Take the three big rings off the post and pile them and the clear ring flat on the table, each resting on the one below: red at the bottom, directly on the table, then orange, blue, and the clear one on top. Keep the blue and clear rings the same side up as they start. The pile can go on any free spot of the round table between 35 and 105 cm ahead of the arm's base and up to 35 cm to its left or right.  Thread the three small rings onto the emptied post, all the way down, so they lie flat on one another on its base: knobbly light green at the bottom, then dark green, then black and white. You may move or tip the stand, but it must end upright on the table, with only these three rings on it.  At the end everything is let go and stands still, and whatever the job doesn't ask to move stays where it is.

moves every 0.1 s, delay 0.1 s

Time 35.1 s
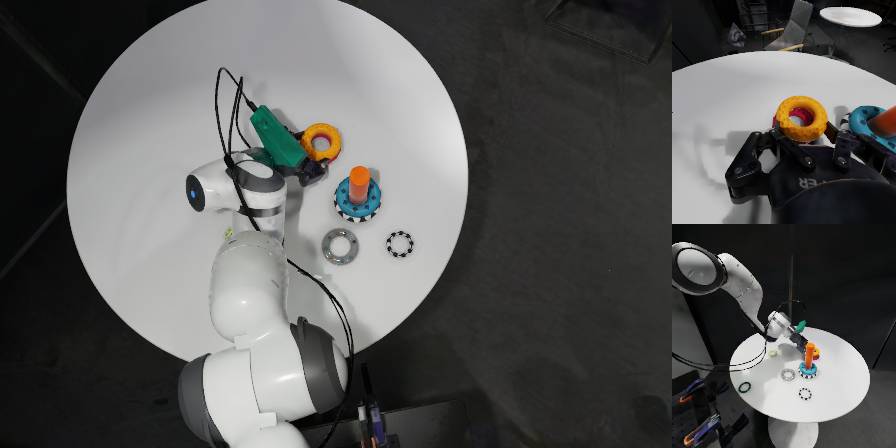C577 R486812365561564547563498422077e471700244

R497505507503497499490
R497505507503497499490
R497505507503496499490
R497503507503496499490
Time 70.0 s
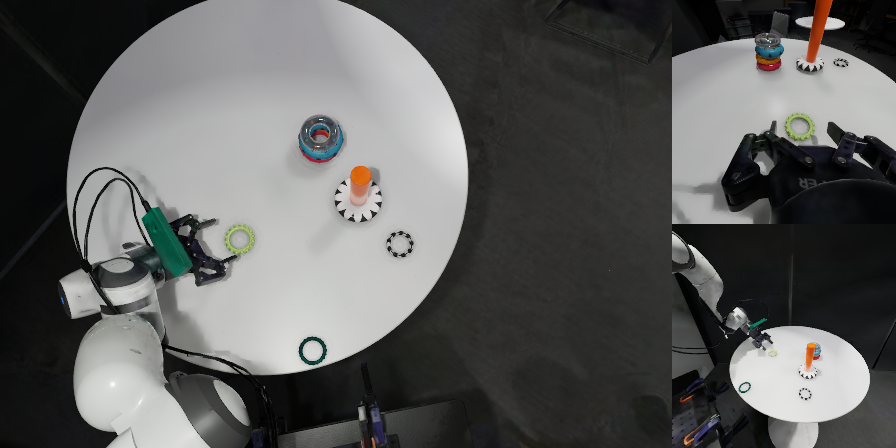C577 R439812315570557542551500414088e444686224

R512516504
R510514503
R508512503
R507511503
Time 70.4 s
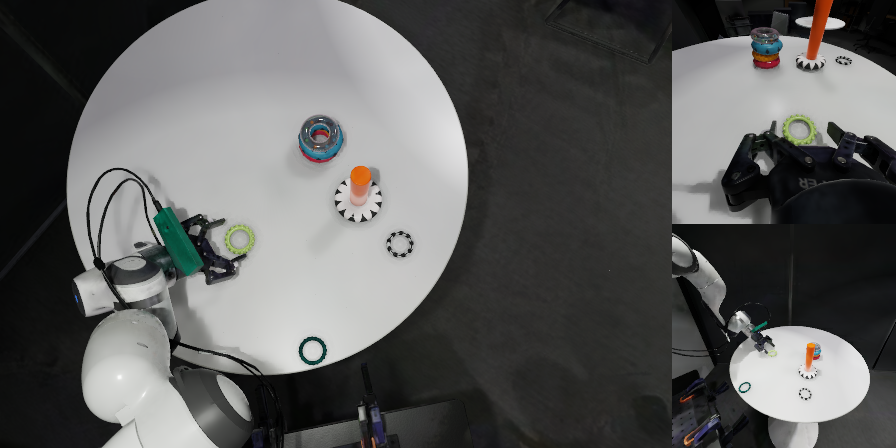C577 R443816316571557542551500414088e444688226

R504508503
R503508502
R502508502
R503510502
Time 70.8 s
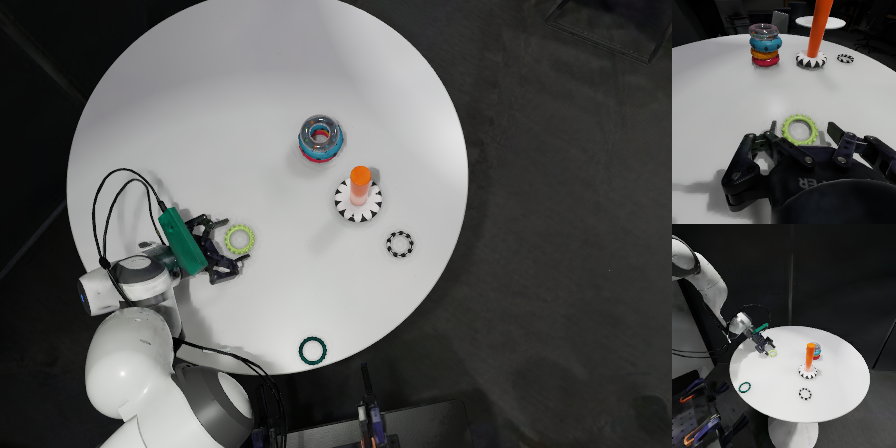C577 R444819316571557542551500414088e444690226

R503509502
R503506502
R502504502
R501502502
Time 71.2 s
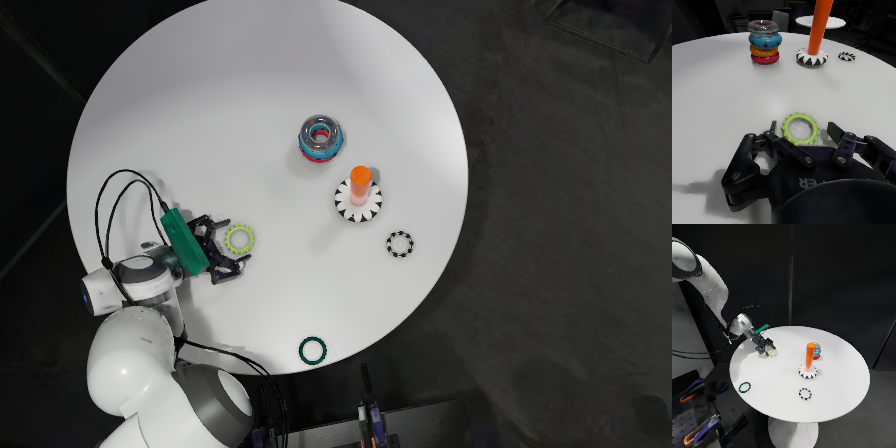C577 R444820317571557542551500414088e444691227

R501501501
hold
R501502500
hold
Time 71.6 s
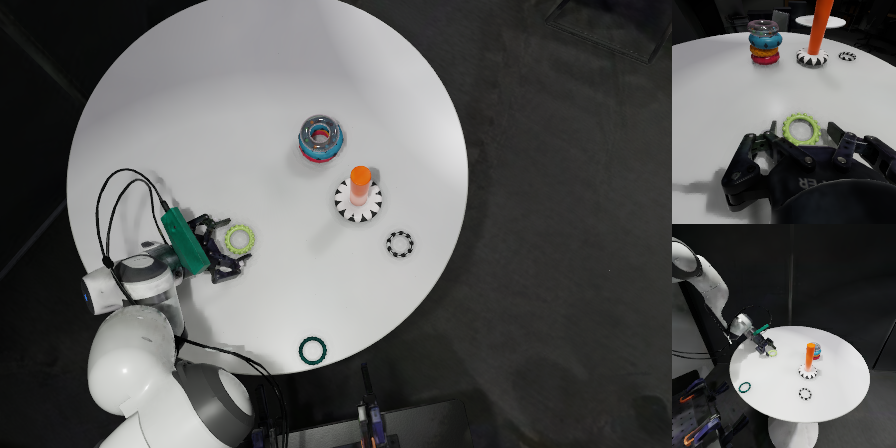C577 R445820317571557542551500414088e444691227

hold
hold
hold
hold
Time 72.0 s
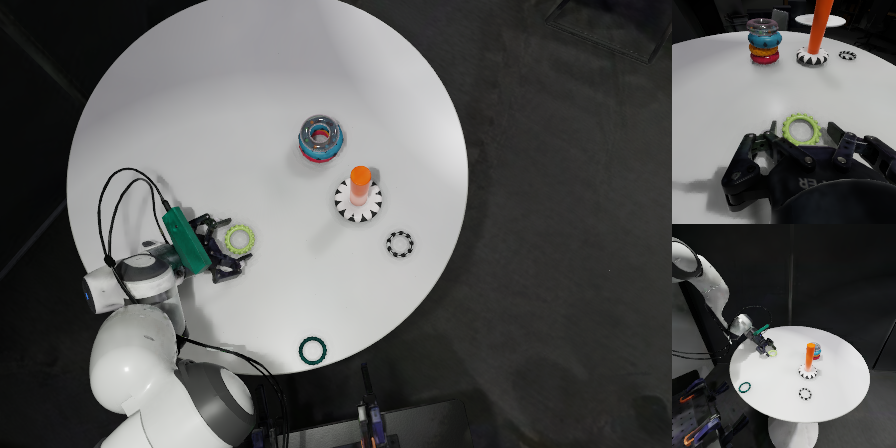C577 R445821317570558542551500414088e444691227

hold
hold
hold
R501499500500501499460
R501499500500501499460
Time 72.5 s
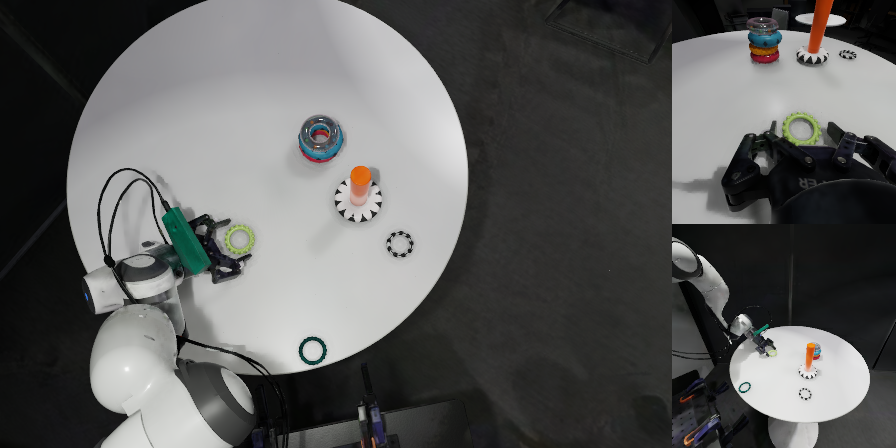C577 R445821317570558542551500414086e444691228

R501499500500500499460
R501499499500500499460
R501499499500500499460
R501499499500500499460
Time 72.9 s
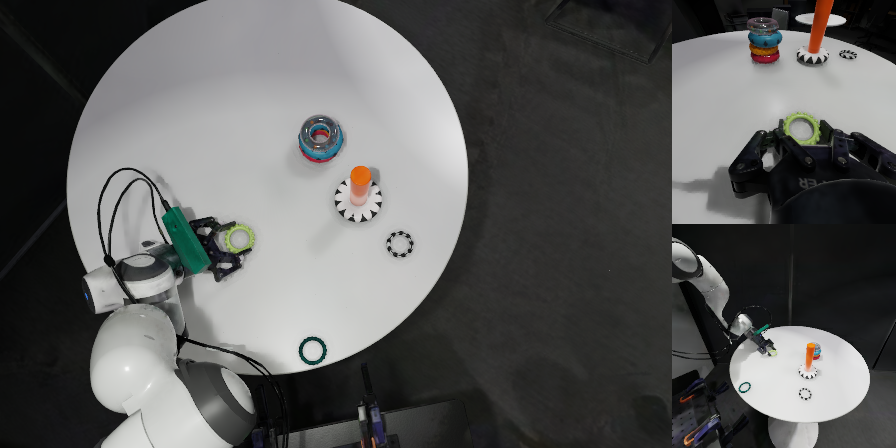C577 R445821317570558542551500414066e444691228

R501499499500500499460
hold
hold
hold
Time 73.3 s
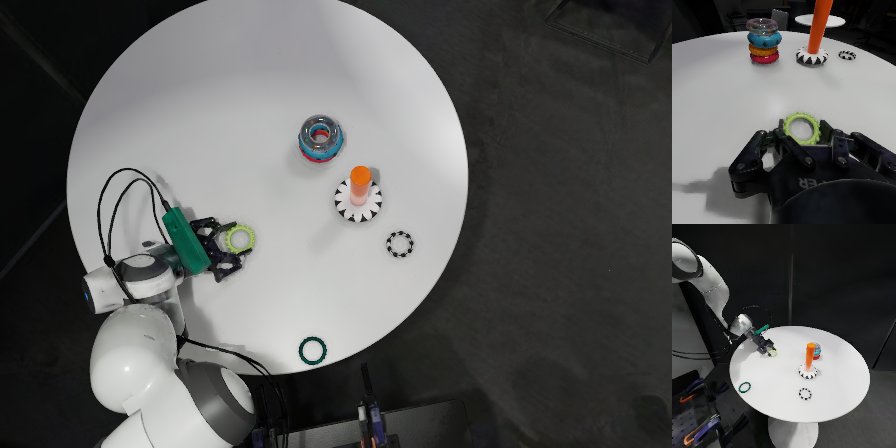C577 R445821317571557541551500414066e444691227

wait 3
R501486501
R503472501
R517451506499500502490
R531434510498500503490
R547423512496500505490
R558420511495500506490
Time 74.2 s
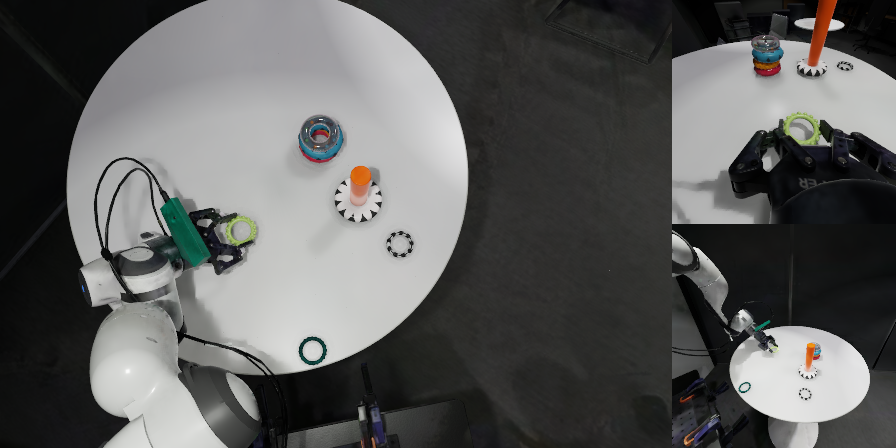C577 R450807322571557541550500413066e449683226

R562423509495499508490
R562427507494498508490
R561432505494498509490
R560435505494497509490
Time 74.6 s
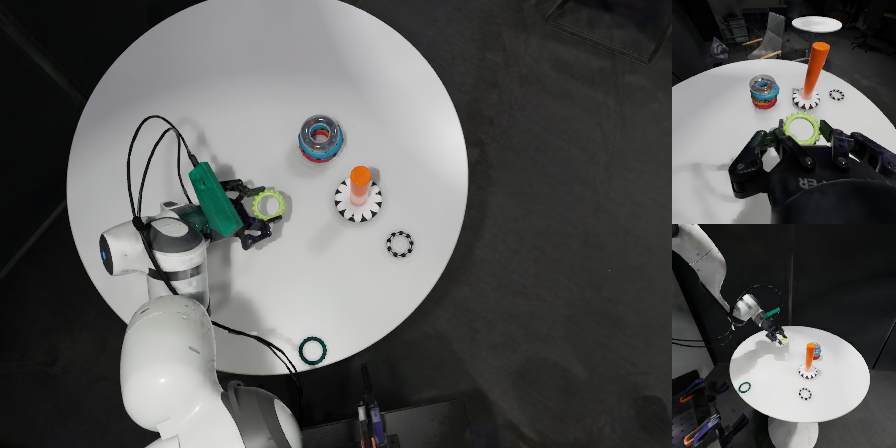C577 R466787328570560539549500413066e461670222

R561440506494498511490
R562443507493498512490
R566452509493499512490
R569459512494499511490
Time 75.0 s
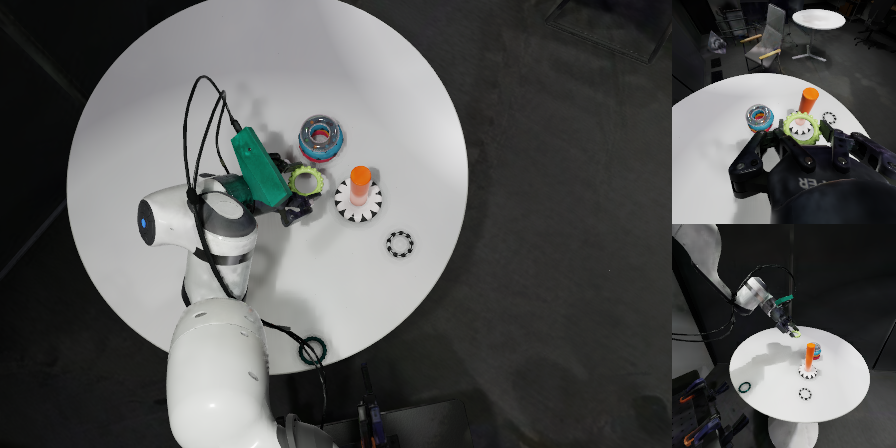C577 R487768334565566537550499413066e473660216

R564486513495499510490
R559509514496498509490
R539526511497498508490
R523534509498498507490
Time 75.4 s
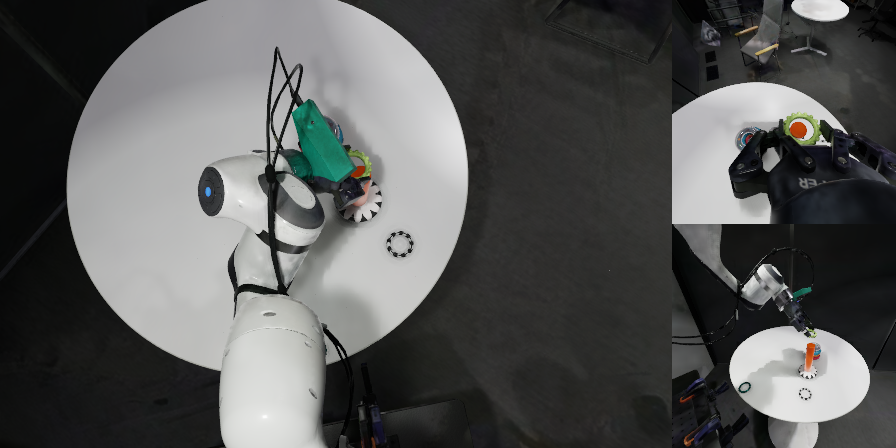C577 R510762339561572533550498413066e482658215

R507527507498499506490
R498517506499499505490
R495506506500499504490
R496500506501499504490
